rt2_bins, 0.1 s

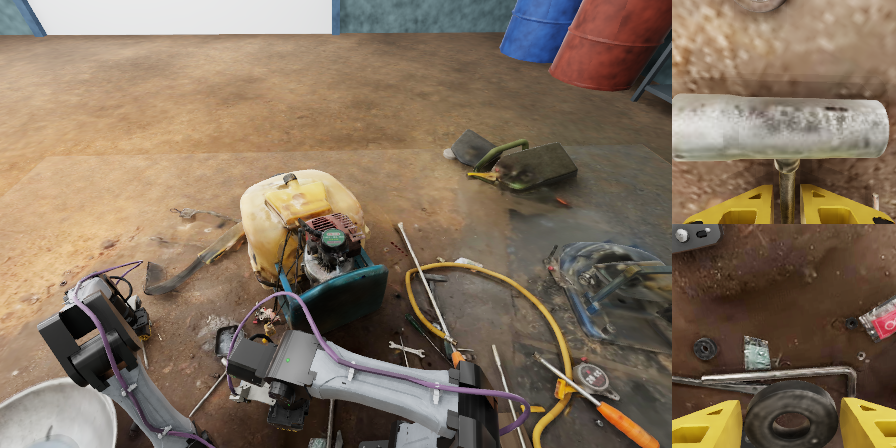R 80 28 429, 2 11 -99, 99 -17 0, 37. L 307 482 264, -3 -3 -100, 47 -88 1, 7. Camera -84 -48 1106, 70 -4 -72, -5 -100 1

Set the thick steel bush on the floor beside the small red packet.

0 128 128 127 128 128 128 255 127 128 127 128 129 128 255
